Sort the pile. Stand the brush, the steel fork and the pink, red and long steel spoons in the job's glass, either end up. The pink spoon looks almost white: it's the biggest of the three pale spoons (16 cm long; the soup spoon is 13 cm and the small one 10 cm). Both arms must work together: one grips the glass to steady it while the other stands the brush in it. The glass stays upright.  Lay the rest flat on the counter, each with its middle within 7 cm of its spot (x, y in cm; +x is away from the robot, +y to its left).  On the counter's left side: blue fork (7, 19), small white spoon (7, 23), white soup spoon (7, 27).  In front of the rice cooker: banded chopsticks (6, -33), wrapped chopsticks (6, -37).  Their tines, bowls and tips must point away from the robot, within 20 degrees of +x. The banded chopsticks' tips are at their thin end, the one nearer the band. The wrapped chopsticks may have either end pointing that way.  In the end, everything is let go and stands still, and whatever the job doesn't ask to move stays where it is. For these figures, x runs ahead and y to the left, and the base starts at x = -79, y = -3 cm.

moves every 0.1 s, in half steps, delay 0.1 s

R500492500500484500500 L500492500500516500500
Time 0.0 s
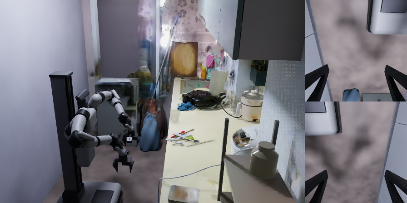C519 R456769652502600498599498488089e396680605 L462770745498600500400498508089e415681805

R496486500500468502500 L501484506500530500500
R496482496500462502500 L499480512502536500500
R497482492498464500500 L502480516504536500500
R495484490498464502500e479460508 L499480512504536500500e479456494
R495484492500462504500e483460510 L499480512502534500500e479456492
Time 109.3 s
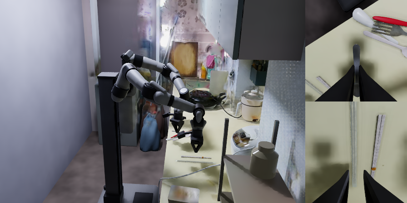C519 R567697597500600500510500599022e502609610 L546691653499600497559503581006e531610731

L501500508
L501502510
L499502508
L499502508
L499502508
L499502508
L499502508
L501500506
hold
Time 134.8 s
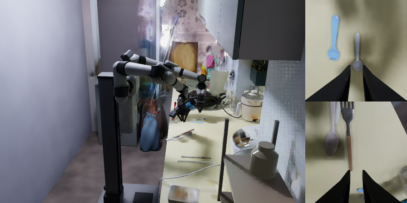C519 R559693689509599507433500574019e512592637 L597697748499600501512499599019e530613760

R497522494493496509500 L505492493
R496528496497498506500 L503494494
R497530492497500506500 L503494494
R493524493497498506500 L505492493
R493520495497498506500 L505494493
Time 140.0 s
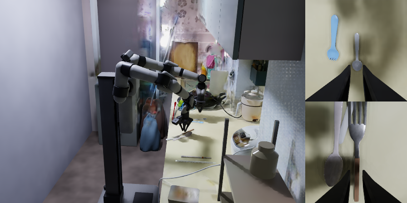C519 R560709686499600501433499575019e519605643 L597697748499600501512499599019e530613760

R502512504 L505494493
R504510504 L505494493
R504512504 L503494494
R504510504 L503492492
R502510504 L503494494
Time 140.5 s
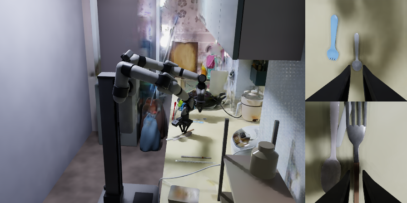C519 R560712686499600501434498575019e520606643 L597697748499600501512499599019e530613760

R504506504 L505494493
R506506501 L505494493
R504504504 L503494494
R502506504 L503494494
R504504504 L505494493
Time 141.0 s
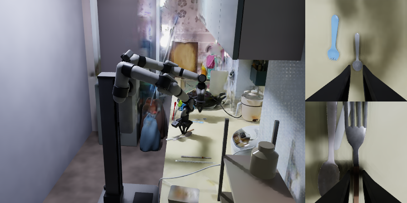C519 R559714686499600501434498575019e520608644 L597697748499600501512499599019e530613760

R504506502 L505494493
R500500500500500500500 L503494494
L503494494
L503494494
L505494493
R502500500500500498481 L505494493
R502500500500500498481 L503494494
R500500502500500500492 L503492492
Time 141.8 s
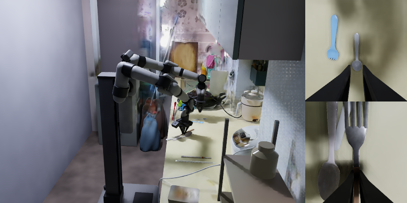C519 R560714686499600501434499575008e520608644 L597697748499600501512499599019e530613760

R498500502500500500492 L503494494
R500500502500500500492 L506494495
R500490504 L505494493
R500480502 L503494494
R500442502 L503494494
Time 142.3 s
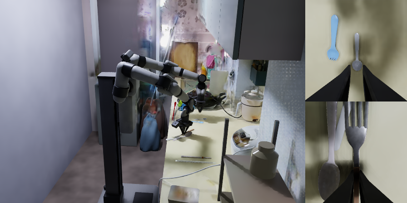C519 R559714686499600501434499575008e520606643 L597697748499600501512499599019e530613760

R500406504 L503494494
R510388499 L505494491
R512386503 L505494491
R505430506 L503494494
R505472506 L503494494
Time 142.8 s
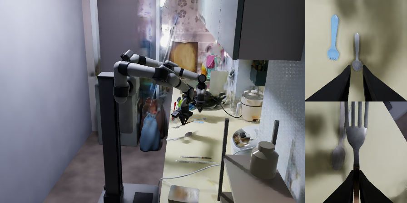C519 R560692685499600499433500575008e516595643 L597697748499600501512499599019e530613760

R498494504 L503494494
R498496504 L505494493
R498496504 L505494493
R498496504 L503494494
R498496504 L505492491
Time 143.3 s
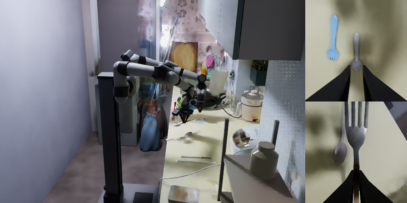C519 R560692686499600500433500575008e515594643 L597697748499600501512499599019e530613760

R498496504 L503494492
R498496504 L503494492
R498496504 L503494494
R500496502 L505494493
L505494493
L503494494
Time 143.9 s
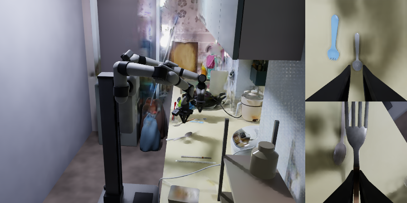C519 R559692686499600500433499575008e515594643 L597697748499600501512499599019e530613760

L505492491
L503494494
L503494492
L503494492
L503494494
L504494496
L505494493
L505494493
L503494494
L503494494
L503494494
L503494494
R499494508507496493492 L502464498
R498488516513494485492 L498434504
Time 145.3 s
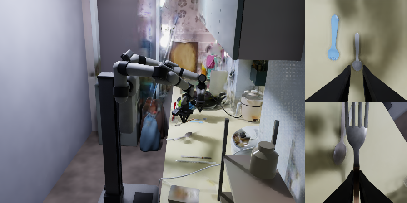C519 R559692687500600502433498574008e515593641 L596696747499600499512501599019e529611761

R500484516516492482492 L502414516
R506486503509496487492 L505440514
R503484510509496489492 L499448512
R499476526513494485492 L491440515
R495470535516492482493 L494420521
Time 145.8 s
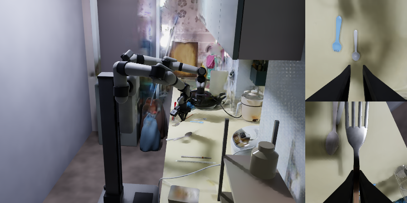C519 R558689692510599513429497570008e511591636 L595683750499600499512501599019e527605762

R504478518509496487492 L502440516e489462493
R504476522511496487492 L491462529e485470508
R502468536516492482492 L480468540
R498464540516492482493 L479462550
R500464536517494484493 L481490556
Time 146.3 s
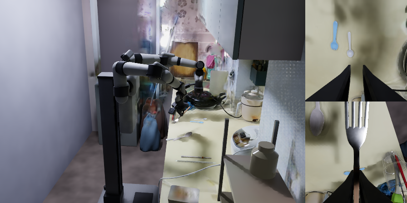C519 R556682701521593529424497565008e507588631 L592671759500600500512500599019e523598767

R500464538516492482493 L479526548
R500464540516492482492 L476550547
R502476524511496489492 L483532530
R502476524511496489492 L489532527e493504511
R501472532515494486492 L490542525e495508509
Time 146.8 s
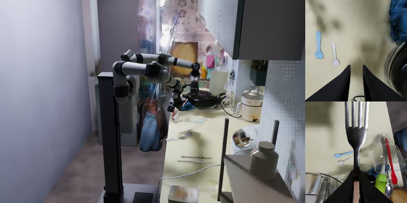C519 R555676710529586542420498560008e505587629 L587679770499600501511499599019e518600775

R494466543519492484492 L487554529
R498476524511496491492 L490534519
R497472530515494488492 L495512509
R499462548523492484492 L503496494
R494470541519492488493 L505492491
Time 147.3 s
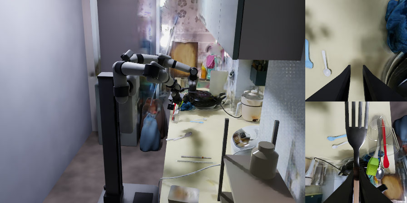C519 R554667720536574557416499554008e504587627 L584687775499600501511499599019e517602777

R494470539519492488493 L505492491
R495462549525492486493 L505492493
R490470541519492490493 L506494495
R492470541519492490493 L505494493
R491462553527490485493 L505494493
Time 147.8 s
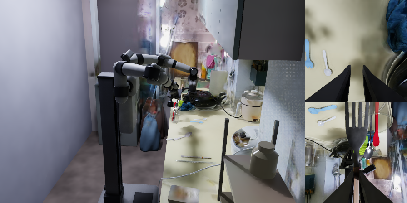C519 R553660730539559570413500548008e504590625 L584687774499600501511499599019e517602777

R490470543521492490492 L505494493e503490488
R488474541519490492493 L505494493e505490487
R491460553527488487493 L509490491
R489464555535486485493 L511488487
R488478543535486487493 L509490491
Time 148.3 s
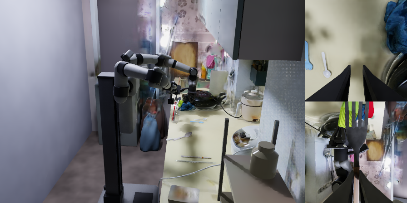C519 R551649742537535586408501539008e508597625 L584687775498600501512499599019e517601776

R496526520522492494493 L507492491
R497564508510494499493 L507492493
R494572505 L507492493
R494558505 L507492493
R494548505 L507492493
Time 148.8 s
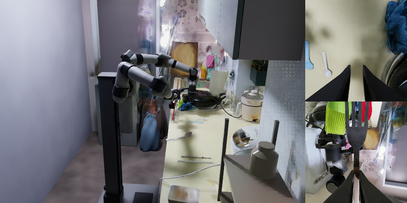C519 R550659745534524591406500535008e513608627 L584687775498600501512499599019e517601776

R498544502 L507492493
R496540502 L507492493
R496530502 L506492495
R498518502e508494515 L506494495
R500516500e508490517 L504496496
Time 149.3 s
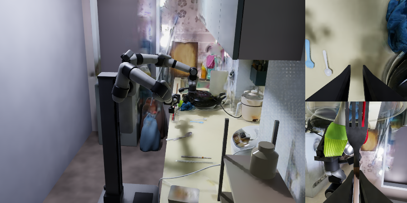C519 R550667745533524591406499534008e515613628 L584687774499600500512500599019e517601776

R502514502 L504496496
R502512502 L502496498
R500512500 L502496496
R500514500 L502496496e503494490
R498514500e505494514 L502496498e503494490
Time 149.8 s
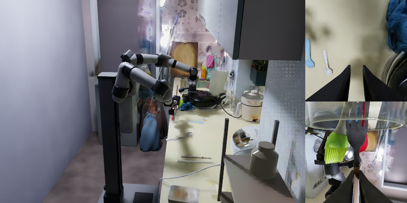C519 R550670745533524591406500534008e515613630 L584687774499600500511500599019e517601776

R498514500e506492516 L502496498
R500512500 L502496498
R504504502
hold
hold
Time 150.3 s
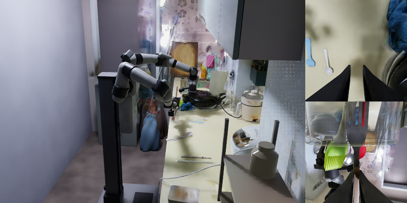C519 R549672745533524591406499534008e516613632 L585686774500600500511500599019e517600775

hold
hold
hold
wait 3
R500498500502500498514
R502498500502502498514 L500498498
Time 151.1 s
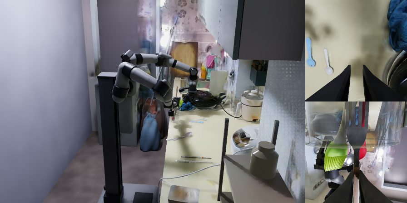C519 R550672746533524591406499535008e516613632 L585686774500600500511501599019e518600775

R500500498500500500512
hold
R487486473
R479476448
R477468432498502500500e462438461
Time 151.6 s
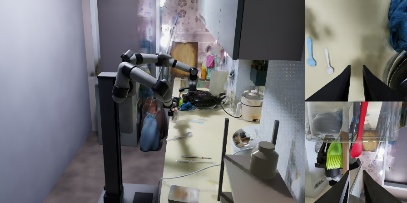C519 R548670742534523591406499535020e514610630 L585686774500600499511501599019e518600775

R489476451e472450479
R491480451494508501500
R488482439488514505500
R490484435486516505500
R499492432484524506500
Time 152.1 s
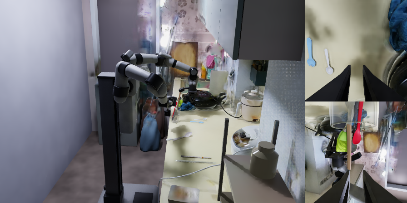C519 R544666728540529587409499542020e504598622 L585686774500600499511501599019e517600775

R497498430481530510500
R495500426479532512500
R499494428479532510500
R498498436483528512500 L525486490500496500500
R497496446487524509500 L550474477500494500500
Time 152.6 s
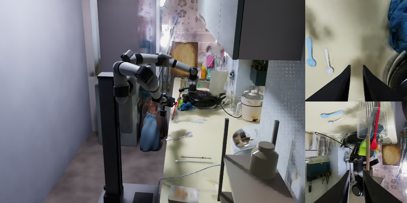C519 R543667711557547568424499564020e492588617 L586686774500600500510500600019e519600773

R497498450487522509500e454486478 L562468460500496500500
R497498468491512507500e468494483 L536484458
R499496468495514507500 L509496447496496504500
R498494462493518509500 L500492434496492504500
R495496452489522511500 L503482431500490502500
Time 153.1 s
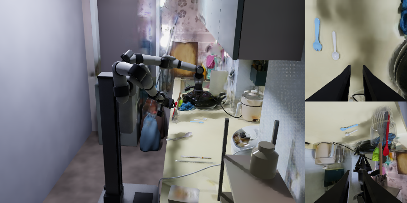C519 R543667701562557554435499576020e482584613 L594682764499600500504500600019e525601762

R497494452489522511500 L498480422500492498500
R495496454491520513500 L485488427500492498500
R495494454491520513500 L479490430500492500500
R497494470495512507500 L488488457
R497492472495512507500 L486490459500496498500
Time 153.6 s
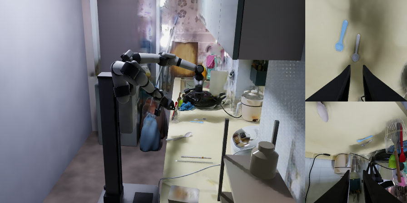C519 R542668690564567538449499586020e473581612 L592679746499600499497501600019e523595758

R494496464493516511500 L476498444500494500500
R496494458493520513500 L469496431500492500500
R497492474497512506500 L484492457
R497492472497512506500 L482492458500496500500
R494496464495516511500 L477496450500492500500
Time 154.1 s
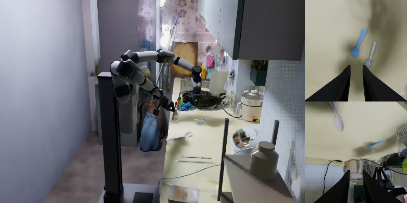C519 R541668682562573527460499592020e468580611 L587679734500600499492501600019e520590758

R496494456493520513500 L467496431500494500500
R497492472497512508500 L479494452
R499492470497512508500 L481494454500496500500
R498494460497518512500 L474500444500492502500
R499492452495522513500 L467500431500494502500
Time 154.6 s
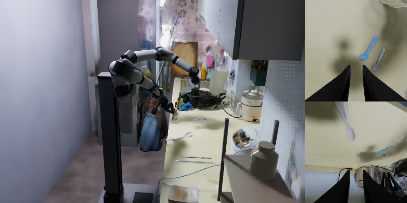C519 R539669673556581515476499597020e463579611 L580679721500600500483500599019e518585756

R501492470497512506500 L479498452
R499492472499512508500 L476500456500496500500e498492498
R496494462497516512500 L471504447500492500500e498492496
R499494452497520512500 L461502432498494500500
R499494470499512508500 L479494452
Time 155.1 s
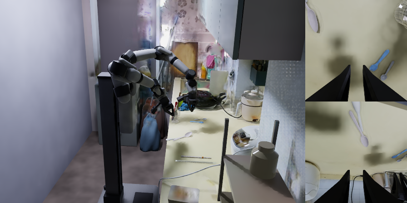C519 R539669663549587505491500600020e460579610 L574680708500600500477500597019e517583754

R499494470499512508500e491490507 L473500452500498500500
R496492462499516512500e489490507 L467508447500494500500
R497494454497520514500 L455512436500496502500
R493498475499512510500 L467508455
R495496472501512510500 L468510461500498500500
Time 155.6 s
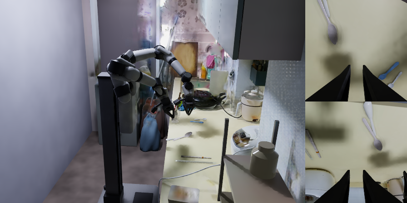C519 R538669655541591498504500600020e457578611 L566682695499600500474500597019e517582749

R494496464501516512500 L461512454
R497494452501520512500 L450518443498498500500
R495496472501512510500 L465512455e507504489
R497494472503512510500 L466512459498498500500e509506491
R495494466503516512500 L461516454
